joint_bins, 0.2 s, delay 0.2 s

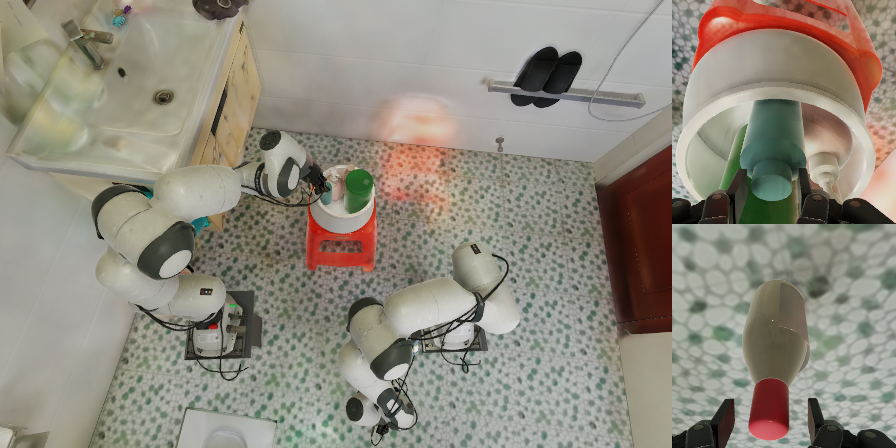R joints 106 76 25 -114 -13 167 59, -385 -224 162, -16 -46 -87, 94 -33 0, 57. L joints -2 1 -41 -137 -31 154 -120, 408 15 626, 9 -39 -92, 97 23 0, 40. Camera -183 -12 1727, 37 -1 -93, -3 -100 0

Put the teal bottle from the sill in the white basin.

127 128 129 128 128 127 127 166 127 136 128 126 130 137 128 5
